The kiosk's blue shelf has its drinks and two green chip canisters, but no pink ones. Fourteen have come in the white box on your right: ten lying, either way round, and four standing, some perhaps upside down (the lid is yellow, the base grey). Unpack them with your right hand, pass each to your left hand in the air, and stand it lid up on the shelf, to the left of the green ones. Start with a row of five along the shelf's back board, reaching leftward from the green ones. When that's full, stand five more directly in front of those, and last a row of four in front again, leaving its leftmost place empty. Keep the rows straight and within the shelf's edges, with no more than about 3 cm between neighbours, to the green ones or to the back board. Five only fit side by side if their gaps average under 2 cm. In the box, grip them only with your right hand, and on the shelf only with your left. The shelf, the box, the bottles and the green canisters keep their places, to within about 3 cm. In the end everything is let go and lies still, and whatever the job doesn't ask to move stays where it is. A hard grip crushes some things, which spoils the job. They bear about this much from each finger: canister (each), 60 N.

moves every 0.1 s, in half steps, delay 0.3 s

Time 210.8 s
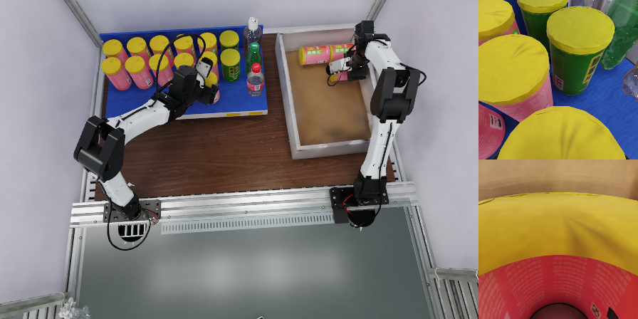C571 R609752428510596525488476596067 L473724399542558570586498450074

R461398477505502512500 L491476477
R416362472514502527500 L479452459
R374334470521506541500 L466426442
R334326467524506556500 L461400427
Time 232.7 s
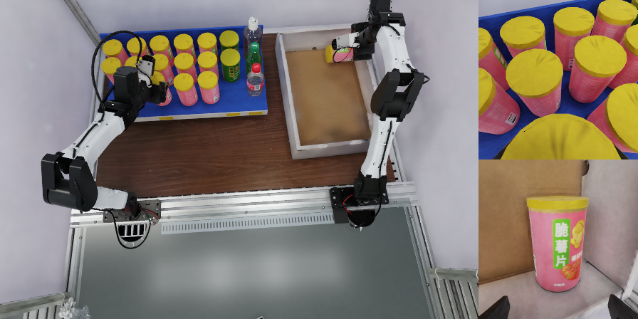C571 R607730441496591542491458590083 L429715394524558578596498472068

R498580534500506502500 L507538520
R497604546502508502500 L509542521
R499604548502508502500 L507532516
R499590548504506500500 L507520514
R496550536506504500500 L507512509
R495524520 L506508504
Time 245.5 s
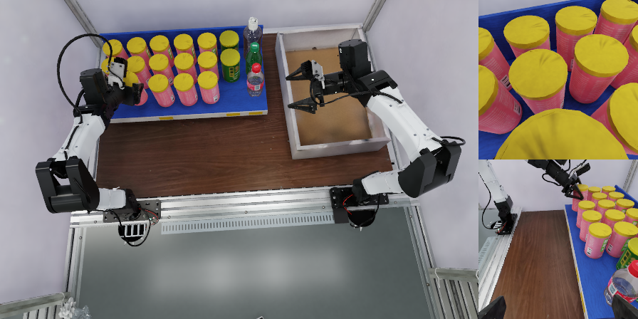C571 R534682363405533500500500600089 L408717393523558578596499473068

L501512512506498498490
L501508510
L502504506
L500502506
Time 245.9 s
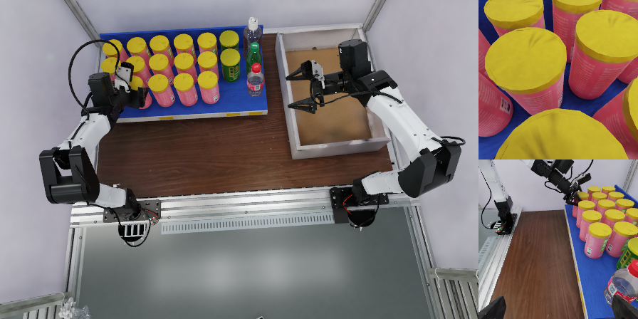C571 R534682363406533500500500600089 L409724395523560577596499472068

L500500504
hold
hold
hold
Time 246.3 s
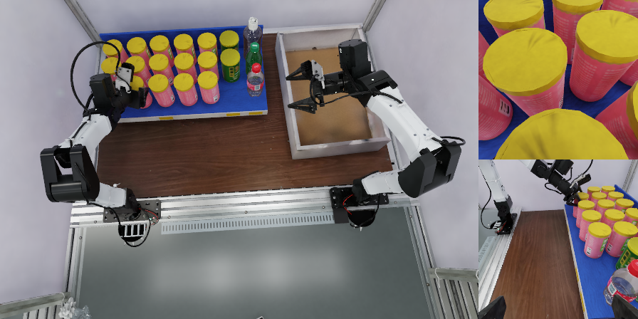C571 R534682363406533500500500600089 L409725396523558578596499473068

L500502502498500498514
L500502500498500498511
L500500500500500500509
hold
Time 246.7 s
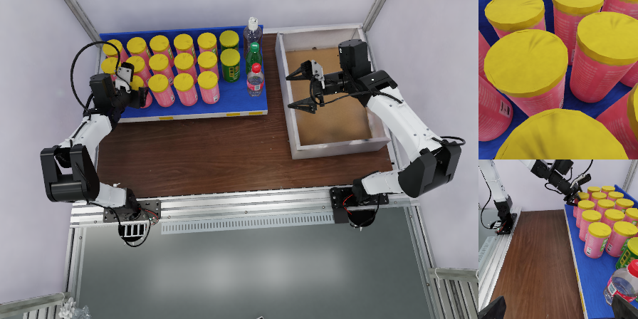C571 R534682363406533500500500600089 L409725396523558578596499473068

L497482482
L494464464
L496438438
L497418416
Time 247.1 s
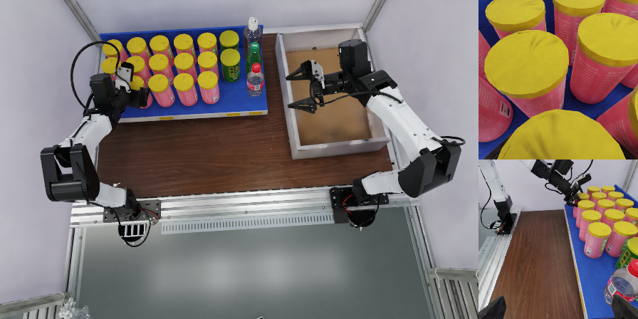C571 R534682364406533500500500600089 L409725396523558578596499473079

L509414398
L517422389490502499500
L525442399486502499500
L526454411484500499500
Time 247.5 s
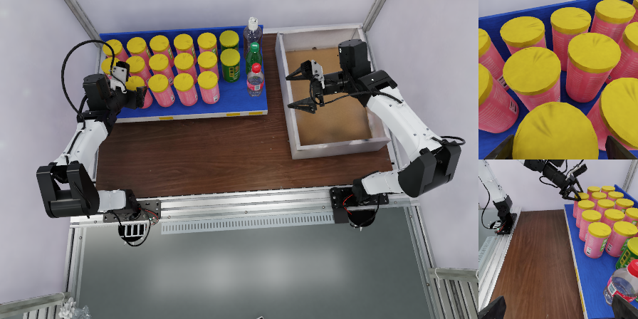C571 R534682364406533500500500600089 L409714390522554581596501473079

L522476443486500499500
L508494464486498499500
L497504480488496501500
L495502488490496501500
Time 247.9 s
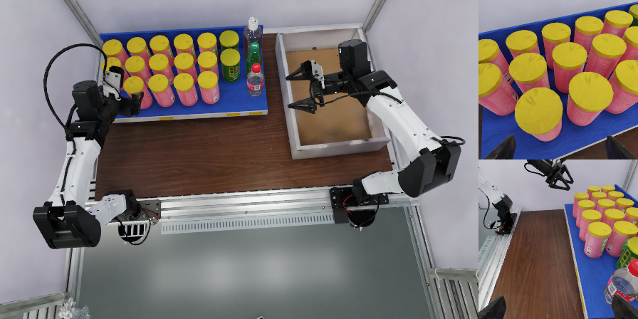C571 R534682363406533500500500600089 L413702377524554581596500472079

L497496492494498502500
L496492494
L498492496
L498496498
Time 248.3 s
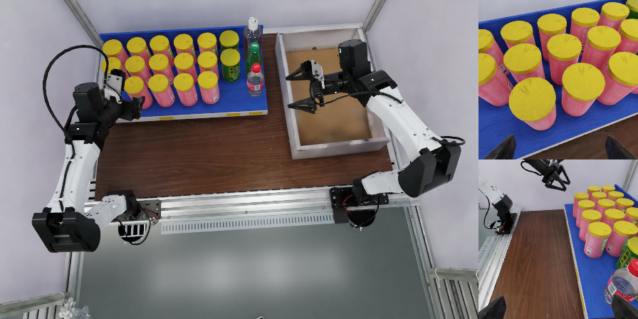C571 R534682363406533500500500600089 L413703374524557578596498472079

hold
hold
hold
hold
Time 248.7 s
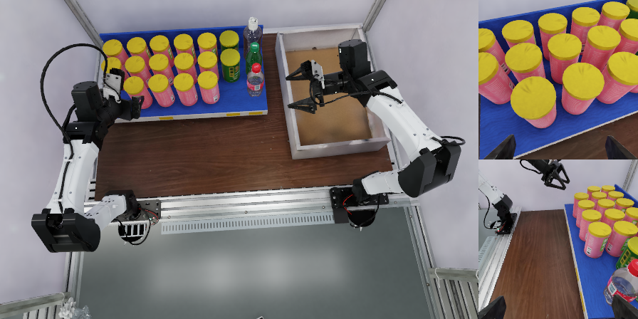C571 R534682363406533500500500600089 L413702373523558578596498473079

hold
hold
hold
hold
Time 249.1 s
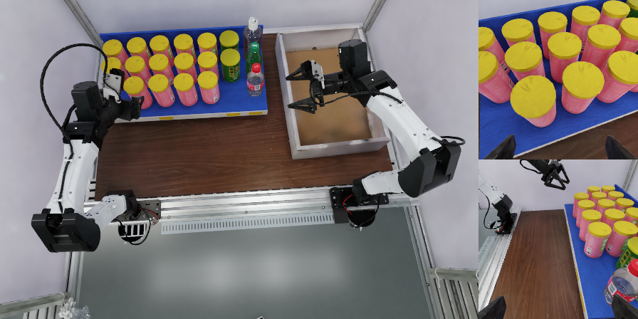C571 R534682363406533500500500600089 L413702373523559577596498473079

hold
hold
hold
hold
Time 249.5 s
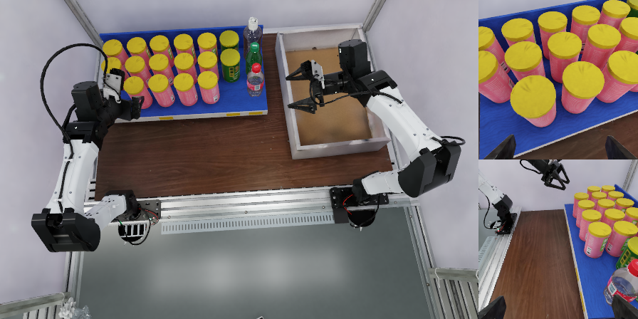C571 R534682363406533500500500600089 L413702373523559577596498473079

hold
hold
hold
hold
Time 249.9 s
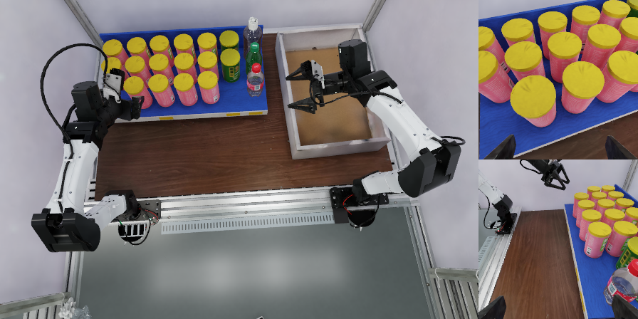C571 R534682363406533500500500600089 L413702373523559577596498473079

done
